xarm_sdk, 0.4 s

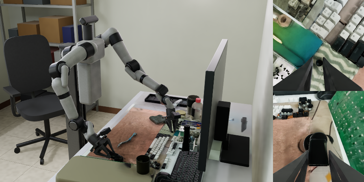R 348 -461 42, 83 -6 -55, -7 -100 0, 38. L 567 -51 17, 23 -34 -91, -82 -58 1, 19. Camera 936 -1643 863, -33 88 -34, 93 35 0
right.set_servo_cartesian([348.0, -460.6, 41.5, 179.6, -56.4, -3.6])
right.set_gripper_position(360)
left.set_servo_cartesian([567.0, -50.5, 16.7, 179.7, -24.2, -54.5])
left.set_gripper_position(182)

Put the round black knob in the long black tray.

right.set_servo_cartesian([348.0, -460.6, 41.5, 179.7, -56.4, -3.6])
right.set_gripper_position(0)
left.set_servo_cartesian([567.4, -50.2, 16.6, 179.9, -24.0, -54.4])
left.set_gripper_position(72)
